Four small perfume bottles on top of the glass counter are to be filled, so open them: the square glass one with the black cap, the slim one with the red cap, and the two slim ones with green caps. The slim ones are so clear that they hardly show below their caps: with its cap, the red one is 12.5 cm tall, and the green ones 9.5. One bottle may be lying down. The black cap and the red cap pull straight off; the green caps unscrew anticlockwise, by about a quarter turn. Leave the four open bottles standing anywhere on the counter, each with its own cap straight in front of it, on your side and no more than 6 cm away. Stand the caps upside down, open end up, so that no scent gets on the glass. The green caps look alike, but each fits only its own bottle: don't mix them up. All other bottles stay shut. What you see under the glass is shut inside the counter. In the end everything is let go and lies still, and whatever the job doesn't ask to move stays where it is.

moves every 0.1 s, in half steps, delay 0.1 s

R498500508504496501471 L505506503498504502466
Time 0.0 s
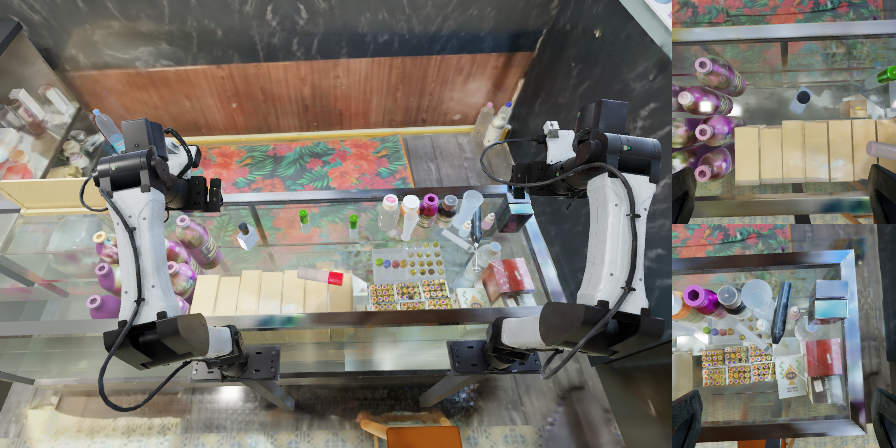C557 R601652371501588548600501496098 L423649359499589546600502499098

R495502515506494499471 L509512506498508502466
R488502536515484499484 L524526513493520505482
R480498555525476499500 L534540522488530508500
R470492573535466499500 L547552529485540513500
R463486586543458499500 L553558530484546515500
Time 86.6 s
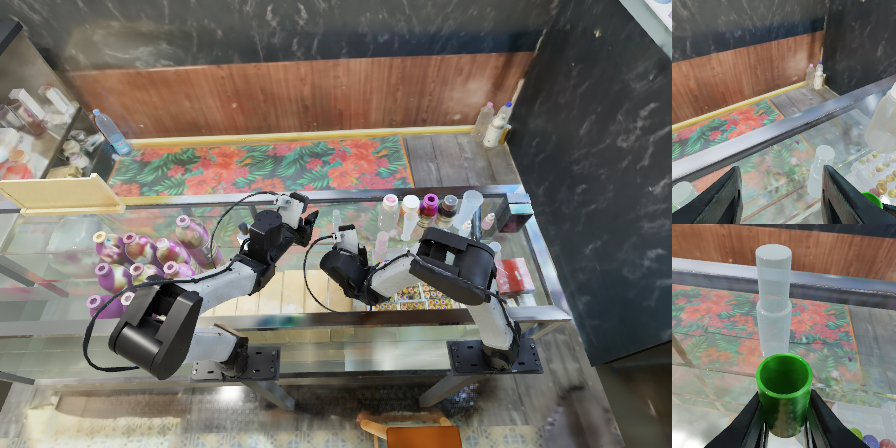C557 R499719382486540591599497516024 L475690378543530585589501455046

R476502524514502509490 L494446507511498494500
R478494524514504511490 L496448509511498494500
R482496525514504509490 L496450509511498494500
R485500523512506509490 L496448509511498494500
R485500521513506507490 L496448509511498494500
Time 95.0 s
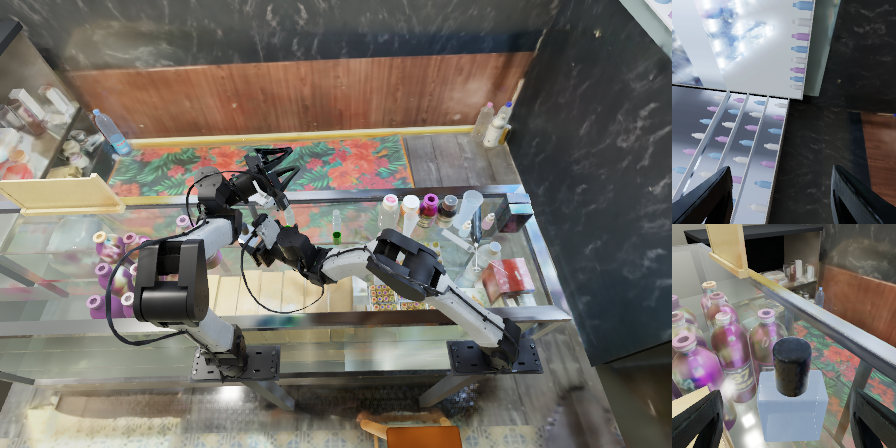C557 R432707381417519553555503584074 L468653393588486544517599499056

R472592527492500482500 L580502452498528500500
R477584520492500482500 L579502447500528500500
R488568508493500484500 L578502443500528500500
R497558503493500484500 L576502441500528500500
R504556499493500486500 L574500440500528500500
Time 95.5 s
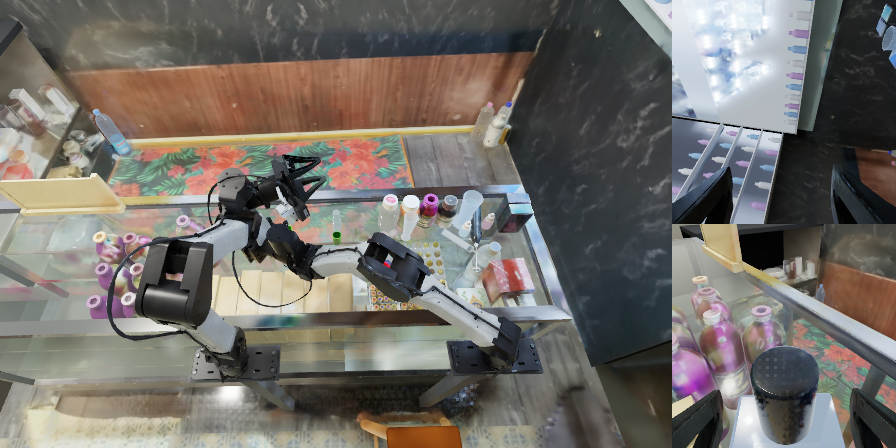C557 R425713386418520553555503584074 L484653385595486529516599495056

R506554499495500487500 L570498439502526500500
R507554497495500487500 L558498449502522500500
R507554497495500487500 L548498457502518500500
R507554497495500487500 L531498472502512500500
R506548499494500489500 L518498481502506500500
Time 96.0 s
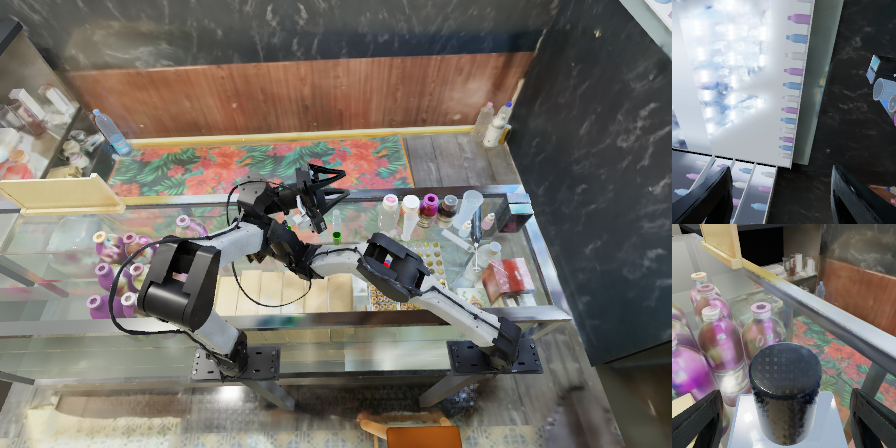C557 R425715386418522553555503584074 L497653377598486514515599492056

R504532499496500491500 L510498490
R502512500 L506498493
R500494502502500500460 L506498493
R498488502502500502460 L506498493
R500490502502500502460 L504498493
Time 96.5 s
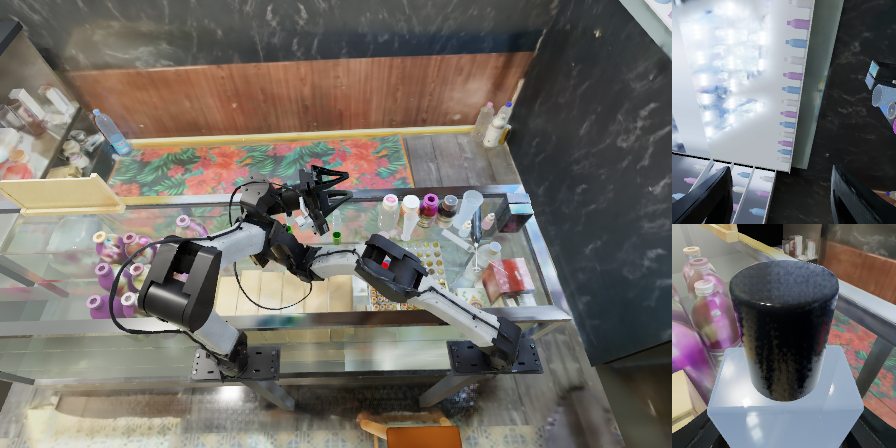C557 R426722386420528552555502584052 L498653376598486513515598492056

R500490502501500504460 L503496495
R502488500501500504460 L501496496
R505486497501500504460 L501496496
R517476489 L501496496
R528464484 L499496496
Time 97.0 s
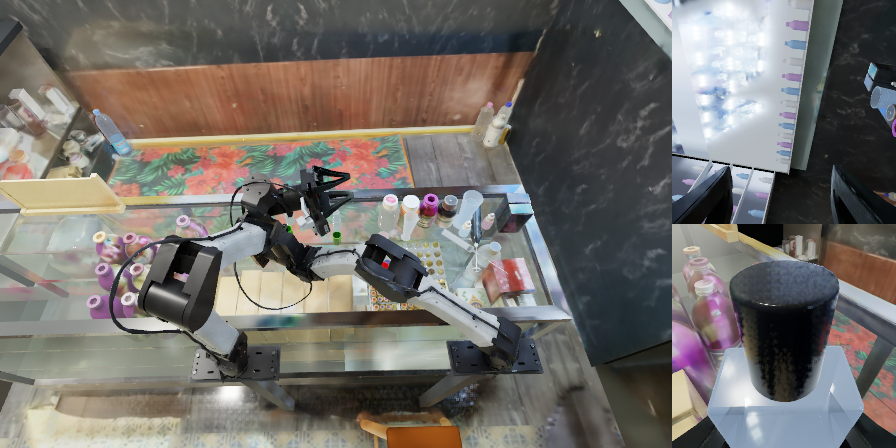C557 R426722386419528552555502584049 L499654375598486513515599492056

R549456472497498503490 L498496498
R561446466493496505490 L498496498
R573442467485496511490 L498496498
R576438471480494518490 L498496498
R580432478473494523490 L498496498
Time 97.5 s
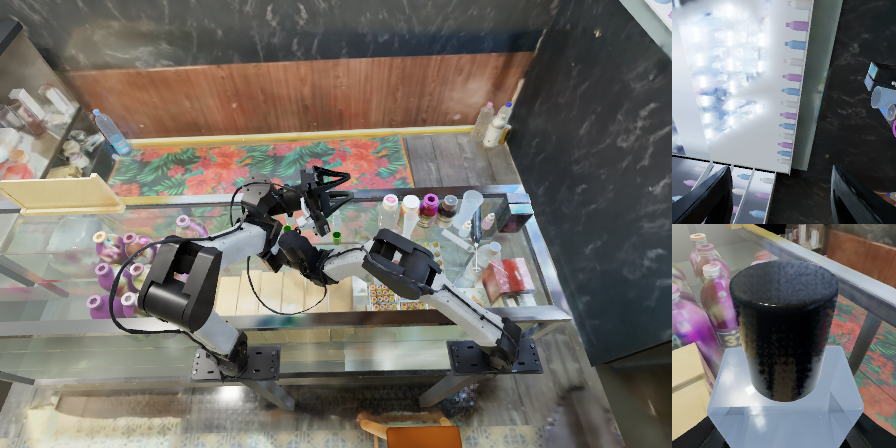C557 R437722380419533549553504585049 L499653375598486513515599492056

R581428485470496526490
R581420487469496528490
R578414488469494530490
R574406487470494533490
R572398489472492533490
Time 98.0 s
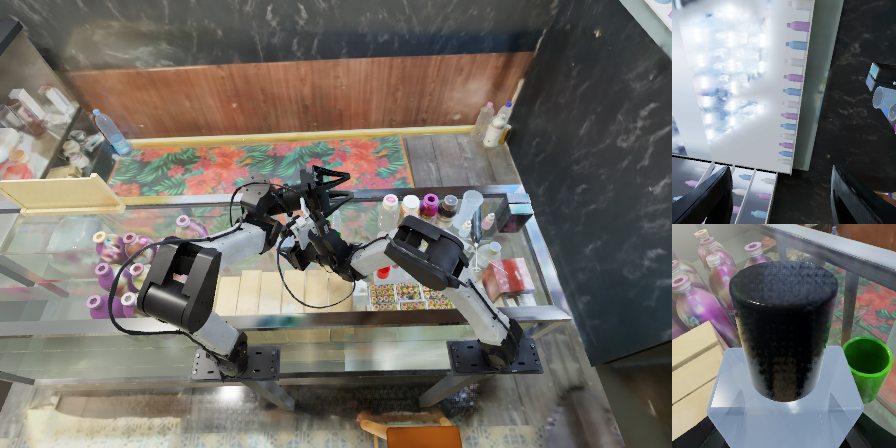C557 R456721379418540541552524582049 L499653375598486513515599493056

R568392490474492533490
R568390490475492531490
R568392490475492529490
R570398489474492527490
R572406487472490525490
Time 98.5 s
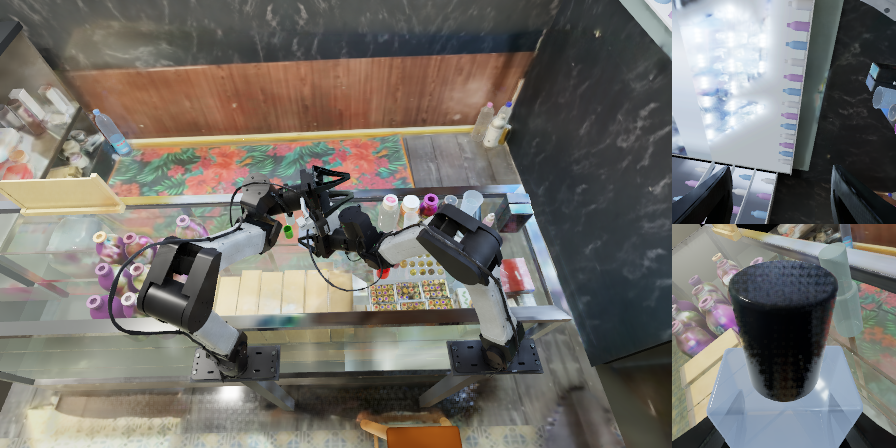C557 R471710381413537534548544576049 L499653375598486513515599493056

R575418483469490520490
R576426480466490517490
R575428475466488515490
R573428473464488515490
R574428471463488512490
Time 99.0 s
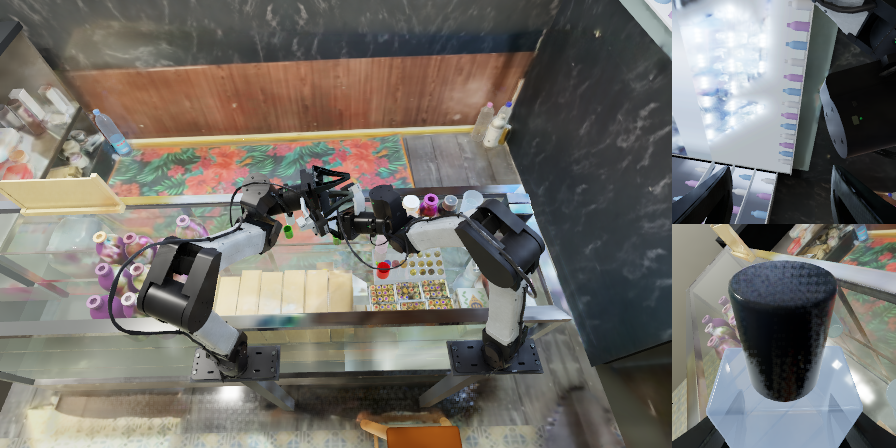C557 R486698383410533527542560567049 L499653375598486513515599493056

R572430469463488512490
R571432464461486512490
R570432462459486512490
R568430461457486511490
R562420460456486513490
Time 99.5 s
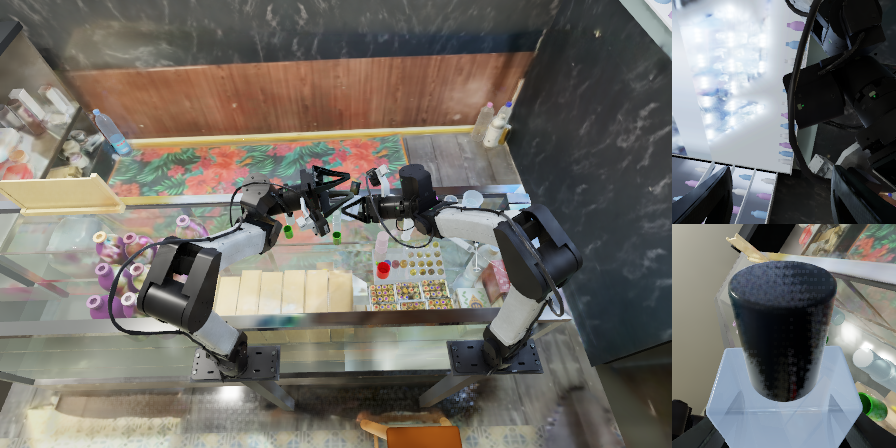C557 R501687384407532519537576554049 L499653375598486513515599493056

R558406459456484515490
R535420461469486512490
R532418454464486513490
R534416446459484512490
R529426451465486511490
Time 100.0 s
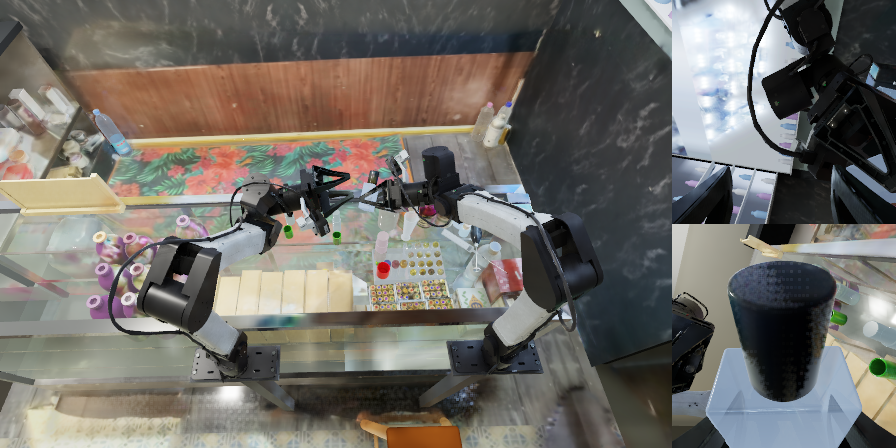C557 R510677382405530509531588537049 L499653375598486513515599493056

R528412447463488512490
R525408434454486515490
R515424438461488512490
R509420430461488512490
R500426424459488512490
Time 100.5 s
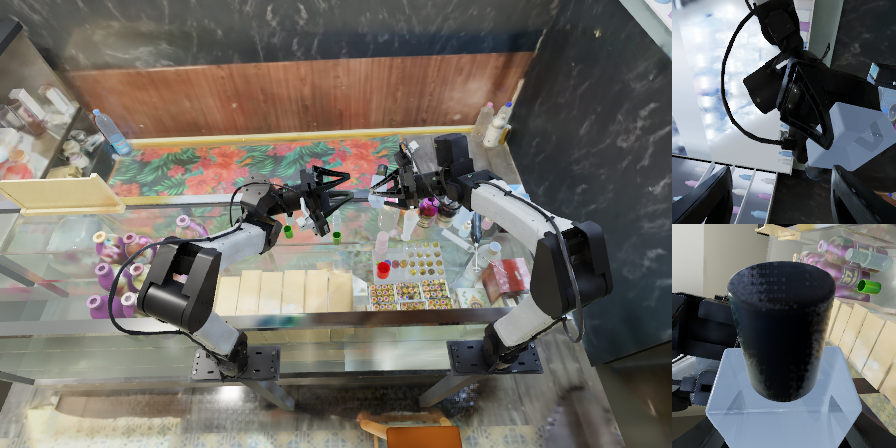C557 R514666377404526500526595518049 L499653375598486512515599493056

R497432430463488510490
R494434433469488512490
R488440434473488511490
R483446435476488509490
R484452439480488508490
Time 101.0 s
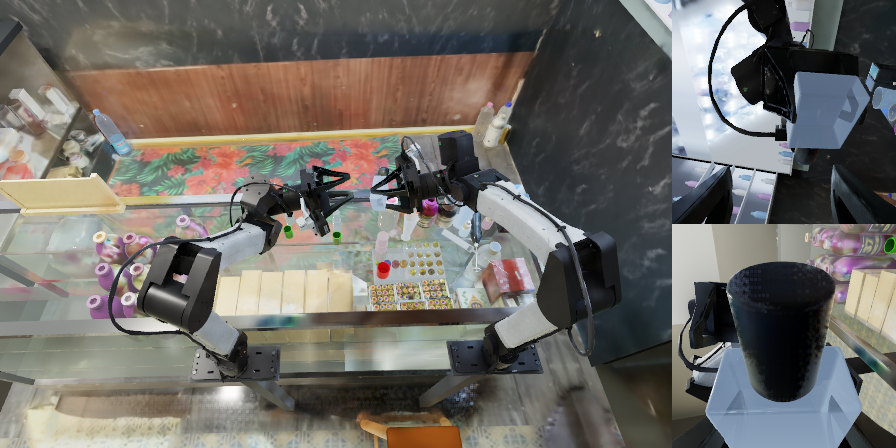C557 R514659370403522493522597499049 L499653375598486512515599493056

R489458448486490509490
R492462453490490508490
R491464455492492509490
R492466453492490509490
R490468451494490509490
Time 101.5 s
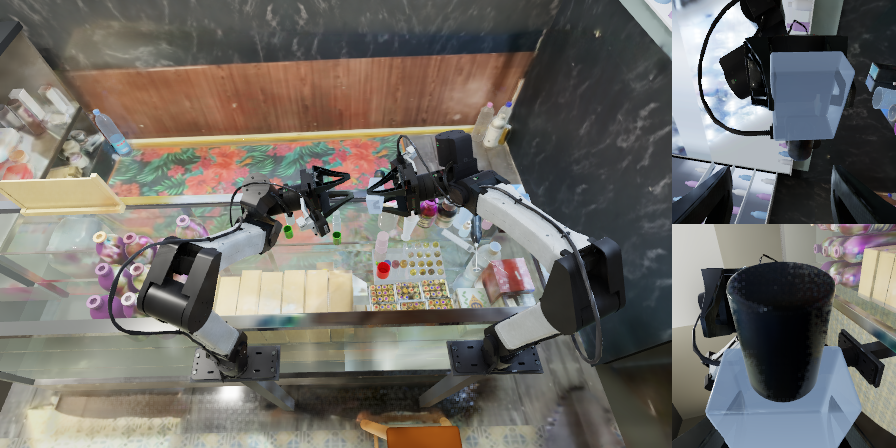C557 R511655366403520490521597490049 L499653375598486512515599493056

R494474454494492507490
R497480458496492507490
R499482465499492506490
R500486469501494506490
R501486467501492504490
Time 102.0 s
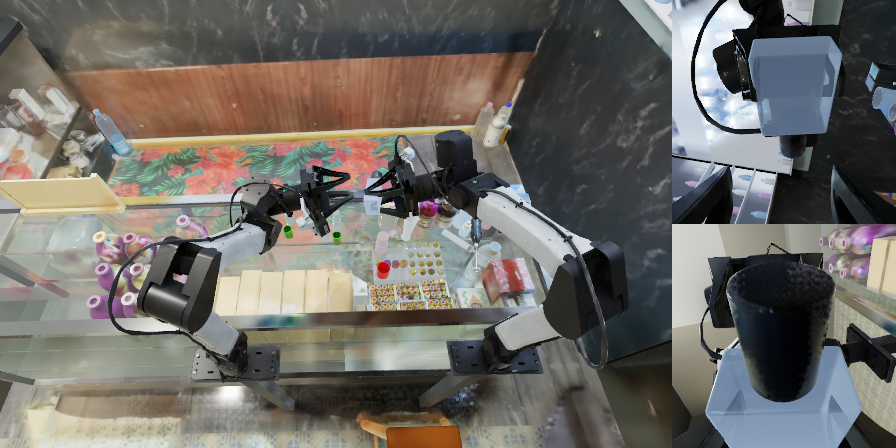C557 R510653364402518489520597488049 L499653375598486512515599493056

R501486467501492504490
R502486472501494504490
R502492480
R500500492
hold
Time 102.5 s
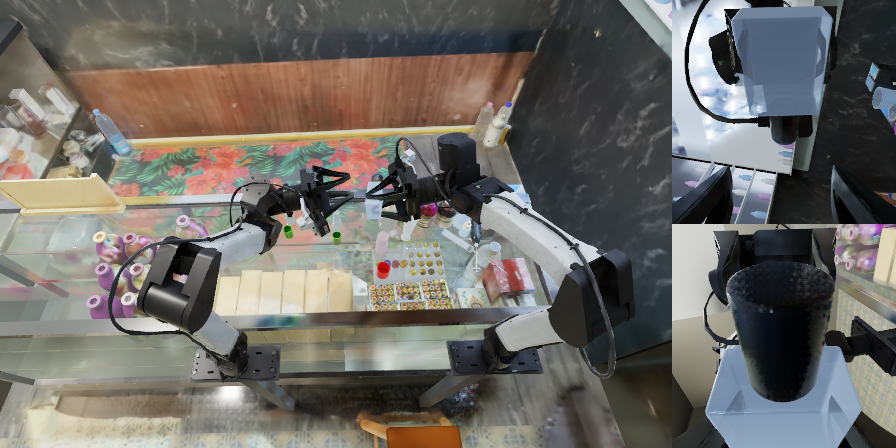C557 R510651360402516486518598489049 L499653375598486512515599493056

R500504502
R500504502
R499504504
R499502504
R499502504
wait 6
L508500502500502500500
L516500503
L535498510500506500500
L554496514500508498500
L569492521500508498500
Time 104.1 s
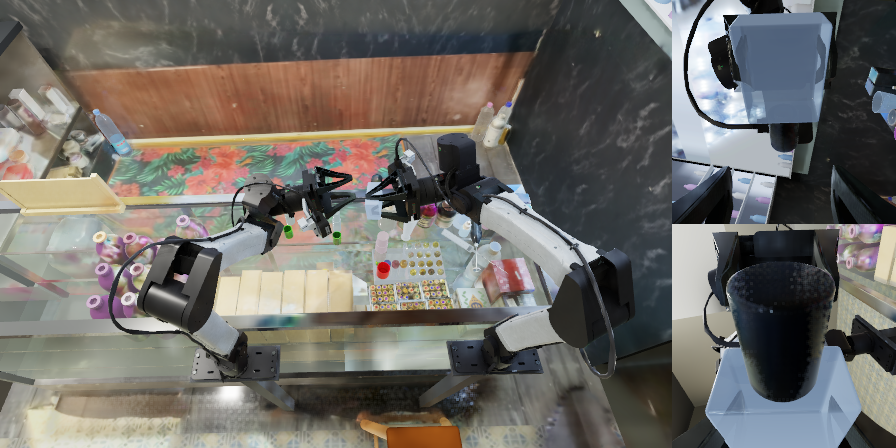C557 R510651359402516486518598489049 L501653374599486510515599493056

L574490526
L562488528
L551490529
L533498530502492500500
L522502529502492500500
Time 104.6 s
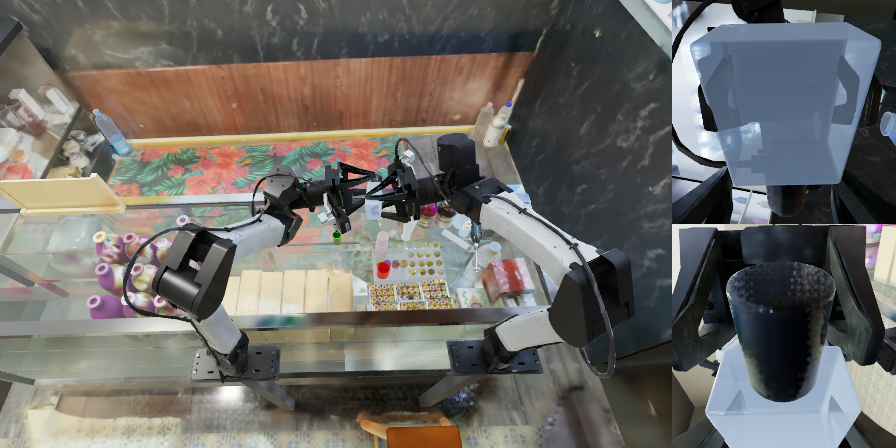C557 R510652360402516486518598488049 L513651375599485504515598491056

L515502526502492500500
L513500523502492500500
L512498521502494500500
L512498521502494498500
L512496521504494499500
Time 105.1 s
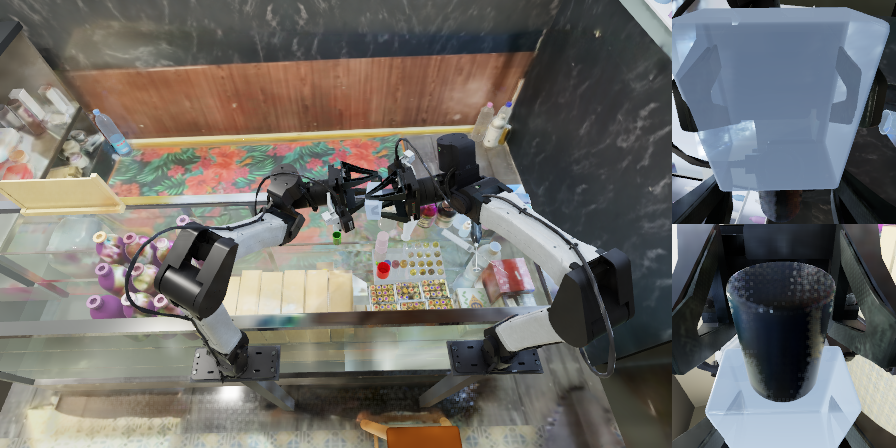C557 R510652360402516486518598488049 L514652375599486505514599491057

L512496521504494499500
L509498516
L504500511
L503502505500498500460
L502502502500500500460
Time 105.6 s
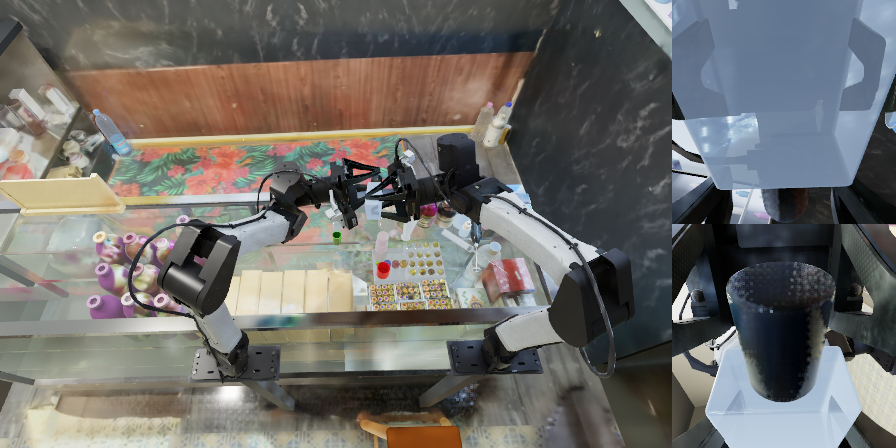C557 R510652360402516486518598488049 L515651378599485507515599493048

L502500500500500500461
L500498498500502500477
L500498500500500500477
L500498500500500500477
L503500513500502498490
L505502524
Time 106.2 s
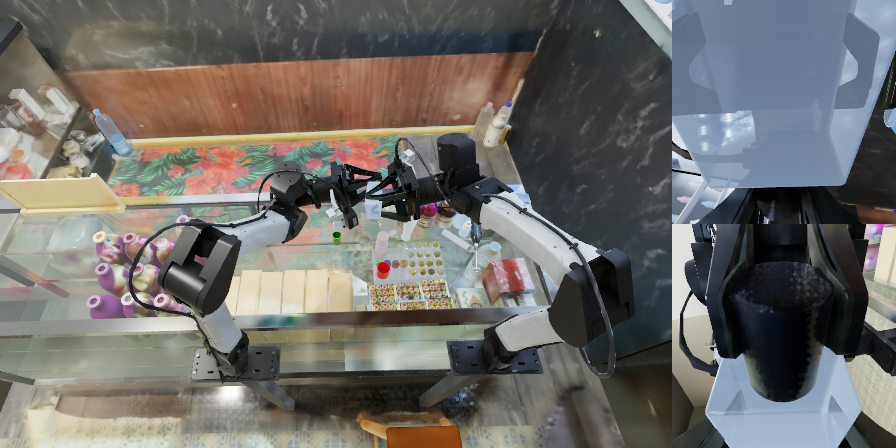C557 R510651360402516486518598489049 L515652378599486507515599492023

L509506545499504496490
R496500491 L509510561495502493490
R493498484498492502490 L516510579494502490490
R489496473497486503490 L519508590490500488490
R486490460497480505490 L523504601489498485490
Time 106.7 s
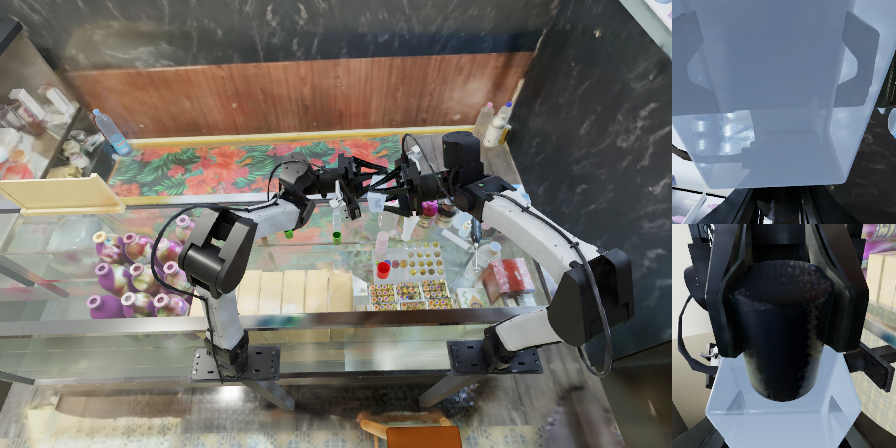C557 R512653367402520497520597488049 L520653384599484496516599493023

R480486442496472507490 L526500608485494484490
R475482427494464511490 L531492611479494483490
R468480409491456512490 L533490612475492482490
R464482394486448515490 L525494602471486483490
R462484392485448513490 L525498581468492487490
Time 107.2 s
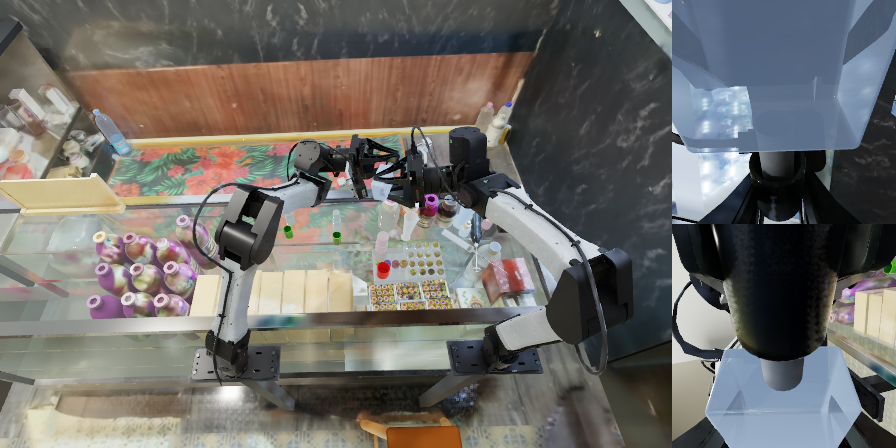C557 R513653371402521504521597491049 L527653398596478486521598493023

R491492445490472508490 L524496540475506493490
R510498484493492503490 L525488526483512494490
R509502498 L519494514485512495490
R507504504 L516502510486512497490
R505504503 L513506507486514499490
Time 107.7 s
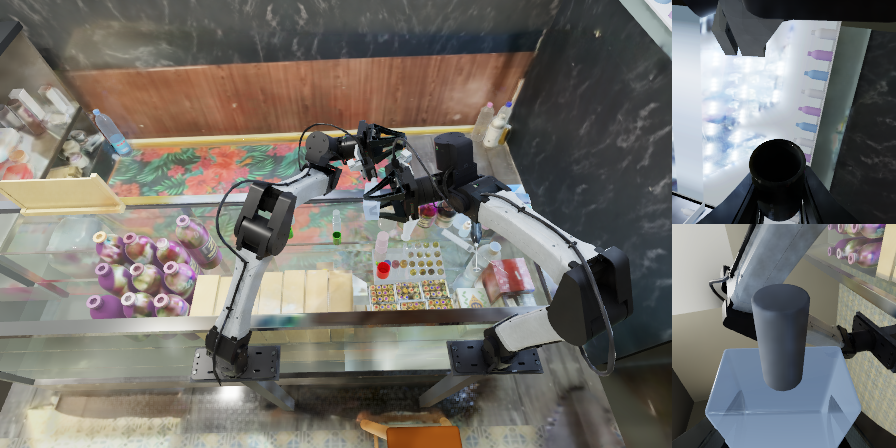C557 R509651359403516483518598489049 L532651407595472486526595485023

R503504503 L513506505487514501490
R502504500 L514508503489516502490
R502504500 L511512498491514504490
L511516498491514504490
L511518498489514506490
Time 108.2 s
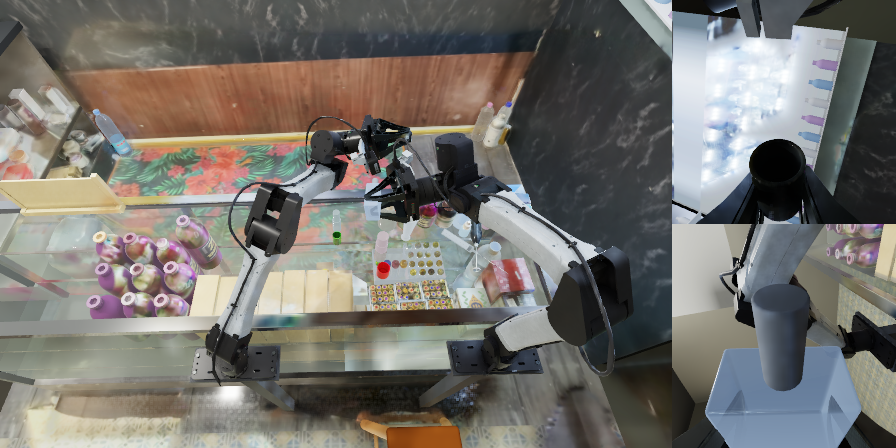C557 R509652359403516484518598488049 L535649409593469481528594482023

L509516498490510506490
L507518497490508506490
R499502504 L503520497490506506490
R499502504 L502518498490506506490
L500518500490504506490
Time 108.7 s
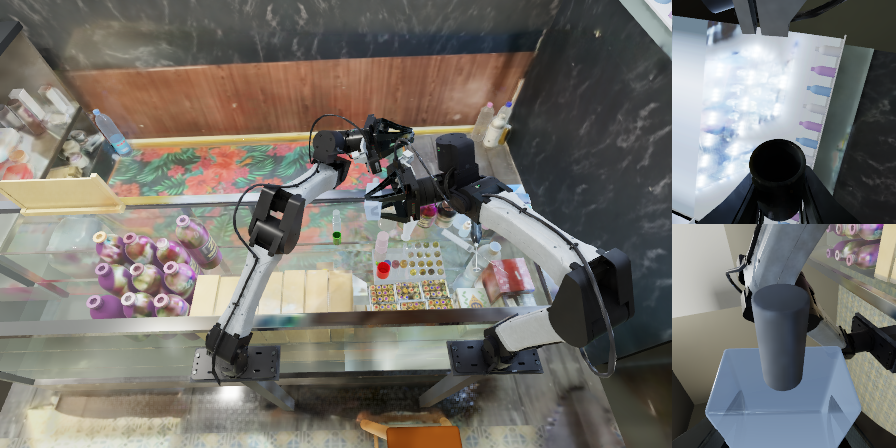C557 R509651359403516484518598489049 L536649409593469479527594480023

L500518500493504505490
L502518502493504505490
L502516502493502503490
L500512502
L500504500
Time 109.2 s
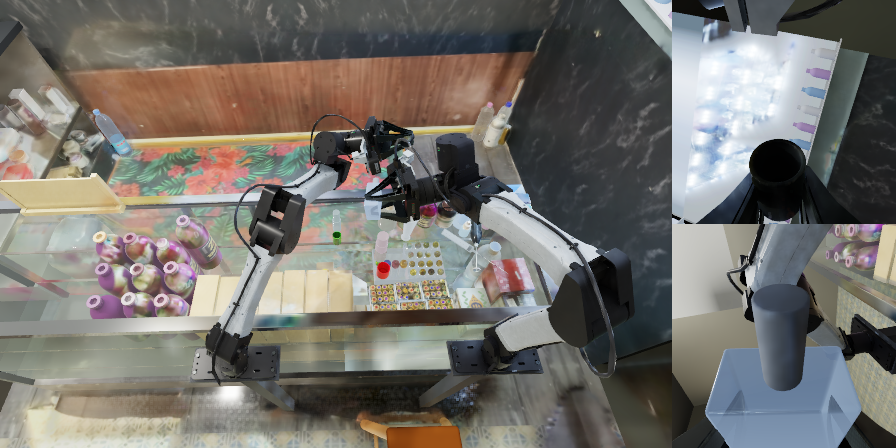C557 R509651359403516485518598489049 L537652409593470478524594476023

hold
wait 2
R504502501 L495502503
R508502502 L491502504498500502490
R508516502508500500490 L487492505488500499490
R504530499515500497490 L483484504480498500490
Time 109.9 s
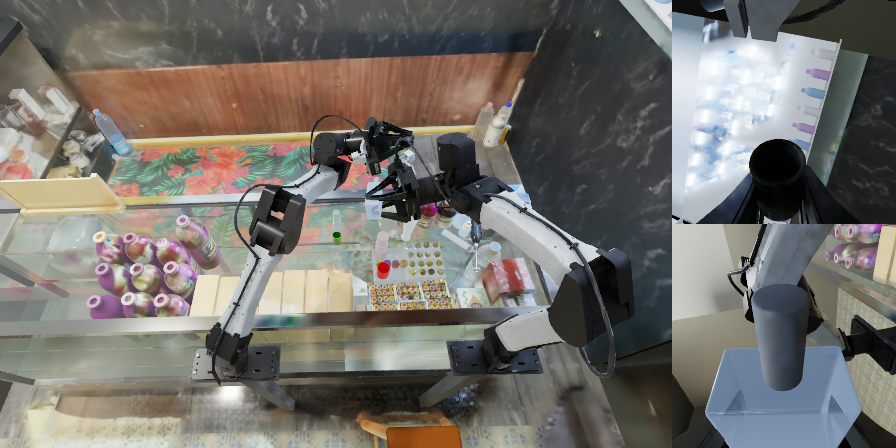C557 R510652360402517486518598489049 L536652409593470478524594476023

R491552494528500496490 L487464503468496497490
R479566493538502494490 L489436502460494494490
R465572492546504494490 L488392497457490489490
R453566492556502496490 L484366497456488486490
R447558497564502497490 L487368495452488487490
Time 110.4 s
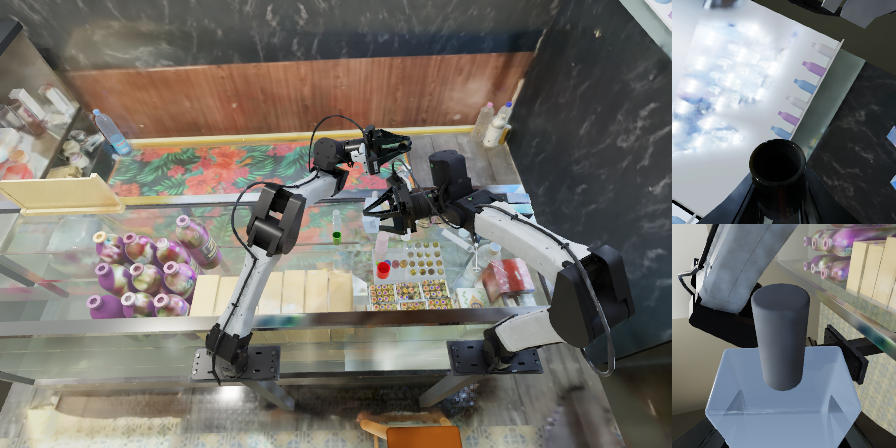C557 R509666358404524489524597498049 L536656409594469486522586454023

R444552504566504498490 L493388496447488489490
R439552509568506498490 L494412501442488492490
R434556512566506498490 L493428505440486493490
R432562514566506496490 L489432504440484495490
R431562516566506496490 L486432499442484494490
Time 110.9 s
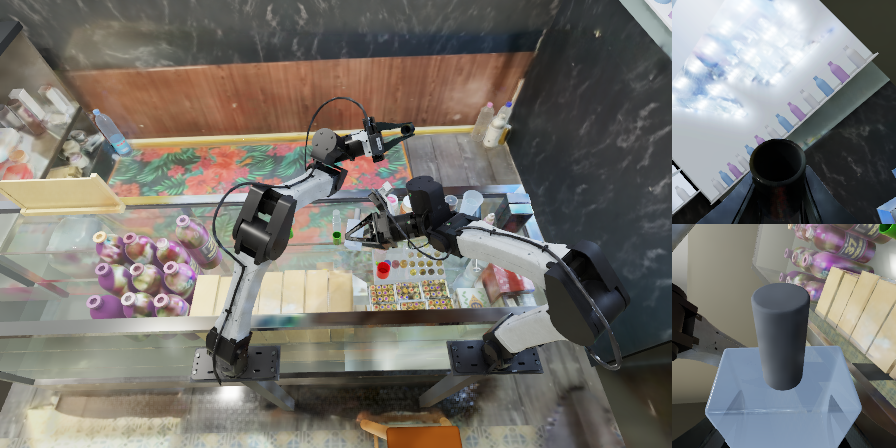C557 R499679355405532497530591528049 L536646407593465503527565429023

R431556516568508496490 L483432494444482494490
R429552515570508497490 L479436491446482494490
R429548517572508497490 L477448491447480497490
R428544519572506497490 L474456488447480497490
R432542522574508498490 L470466485447478497490
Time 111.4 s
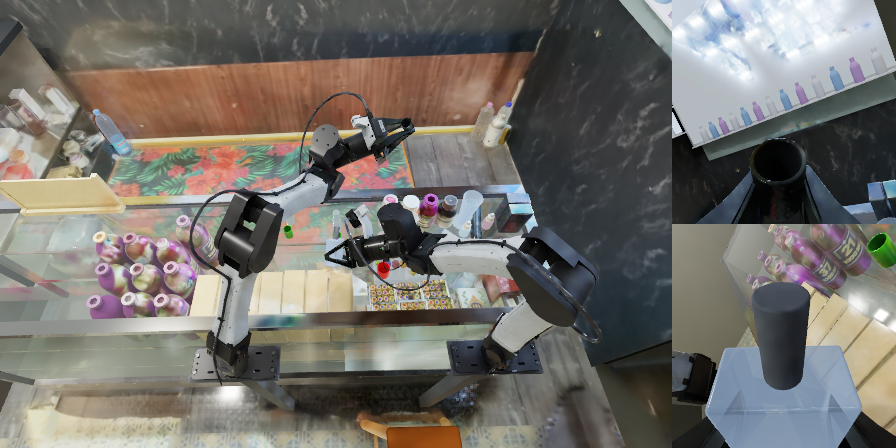C557 R487694354408539508537574556049 L534642403593470523533536413023

R436540523574508498490 L469470483449478497490
R440538524574508498490 L464476478451476498490
R444534525572508497490 L460480475451476498490
R449532530572508499490 L455486470453474500490
R452526535572508499490 L454490468453472500490
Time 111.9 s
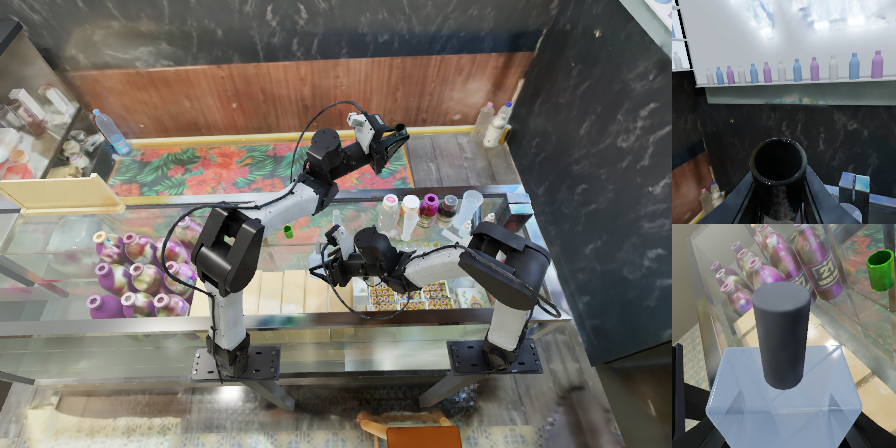C557 R478708354412542522542546578049 L530644398589485542544505410023

R459522540572508499490 L448498464454470502490
R462514543571506501490 L445504462456468503490
R464506541562506505490 L439512460458466503490
R467500540556504508490 L436518457460466504490
R469494532543504511490 L430520454464464507490
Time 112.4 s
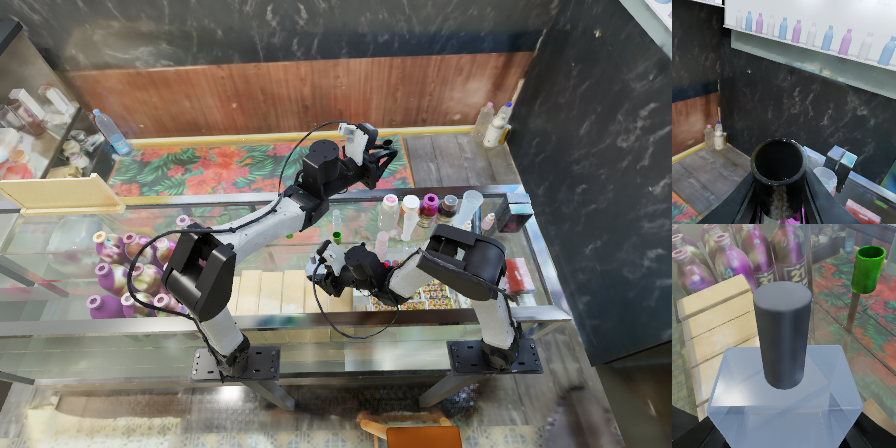C557 R476721358417542536545515588049 L523650389581505559559480421023

R471490522532502513490 L426522453466464507490
R474496515522502513490 L424522453470464508490
R477504509516502512490 L424522453474464507490
R480506506512502509490 L422524453478464508490
R483508504509502506490 L422526453479464510490
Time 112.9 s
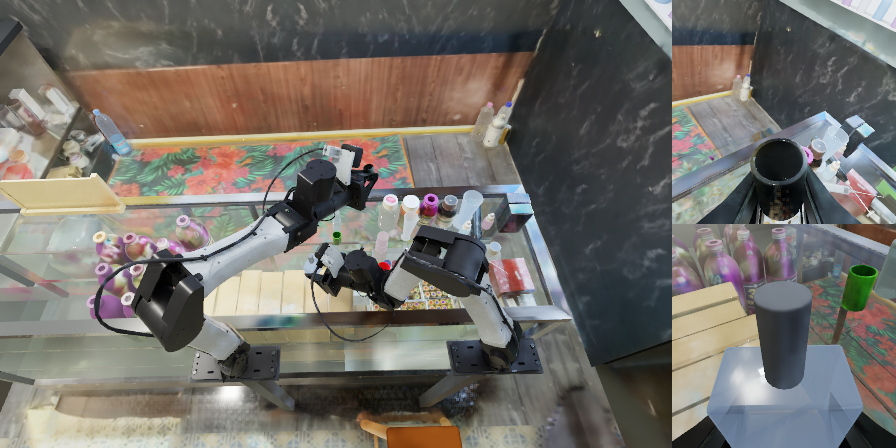C557 R474722361415535541545504589049 L513659379566527570575469441023

R487508503505502503490 L420524454484462509490
R487508501505502503490 L419522456486462509490
R487508501505502503490 L418522456488462510490
R487508501 L416520455491462512490
R487508501503502503523 L413520457493462513490
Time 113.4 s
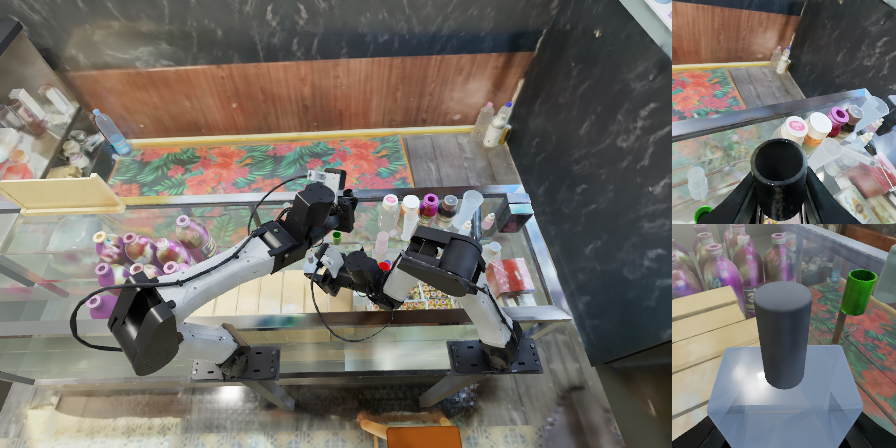C557 R473722362415532542545503589049 L502668369548543576587469462023

R490508500502502502523 L411522456497462514490
R499504496500502500521 L409522458499462514490
R505492497 L409522458501462515490
R518474492 L408518460505460515490
R532464486 L406518459508458518490
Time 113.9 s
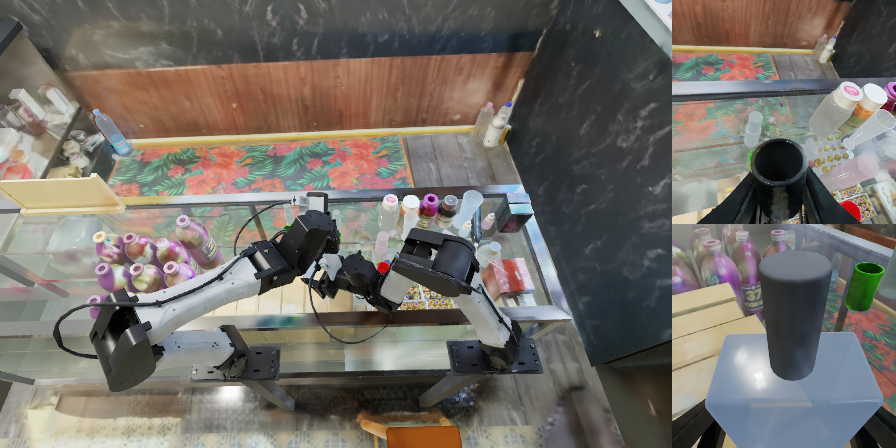C557 R472724361416533542546502589070 L490676359528552581596478482023

R547442481 L405518459514458521490
R551410482503502507500 L400518460518456522490
R544388497504504509500 L407512466522458523490
R539392508503506505500 L416506472526462522490
R536420512498506498500 L429500480527466518490
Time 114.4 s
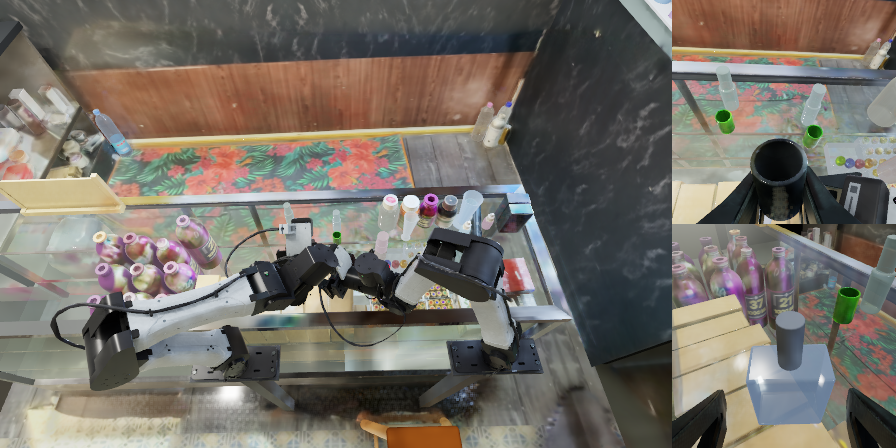C557 R478712358415529543546502589070 L478684350504551586600492500023

R545440518495508493500 L446504486525472516490
R552448524492510488500 L459510489524478513490
R554450524492510488500 L471516492520484512490
R558444523494512490500 L485528493516490510490
R559440521493512492500 L501536494515494505490
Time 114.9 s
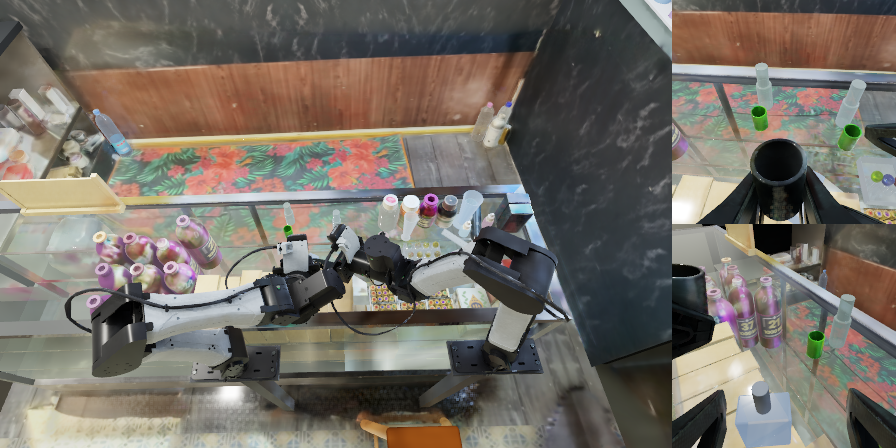C557 R484695363416527548550502586070 L473691347489542590599501511023

R548458514493508492500 L509526498514496501490
R543466511495508493500 L515532497513500497490
R539472508495506493500 L519536498512502490490
R531476507495504495500 L518554492512506492490
R525474507 L519562490510506492490
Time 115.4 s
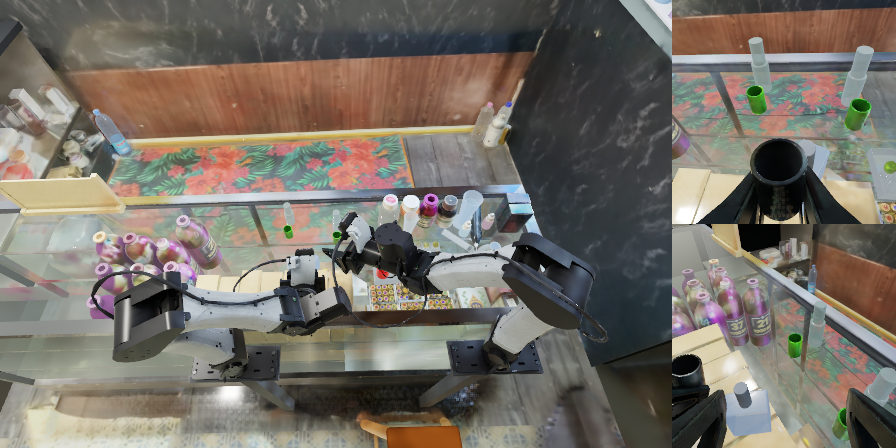C557 R491688365420531551554502584070 L475703344489540591599506509023

R518478504 L517560487510508490490
R512482503 L515552487511506486490
R510478502 L512528492512504484490
R509474504 L511520498514502485490
R509474504 L510516502513500486490
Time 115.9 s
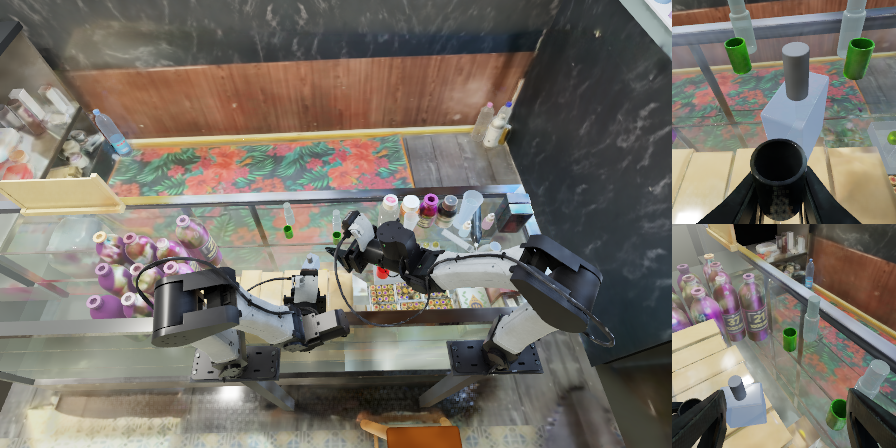C557 R492689365421533552555502583070 L475718340494541591600507503023

R505474503 L503520503510500490490
R500482500 L503510503510500492490
R498494498 L505504505510500490490
R499502496 L507502506510500492490
R499504496 L503504507509500496490
